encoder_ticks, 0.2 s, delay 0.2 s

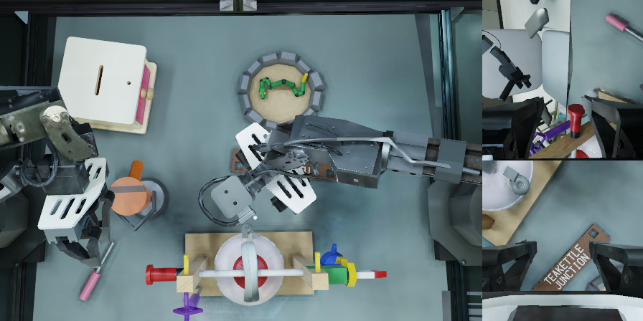R joints -14 10 10 16 61 -56, 51 -44 124, -20 21 -96, 80 60 -4, 61. L joints 25 -11 26 -46 96 -155, -50 197 246, -77 -2 -64, 64 2 -77, 41. Camera 2 -8 858, 12 0 -99, -1 -100 0
1886,2163,2159,2231,2740,1406,61,2328,1928,2344,1528,3145,289,41

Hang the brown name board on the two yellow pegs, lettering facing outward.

1862,2126,2278,2191,2605,1586,62,2330,1926,2352,1534,3143,296,42
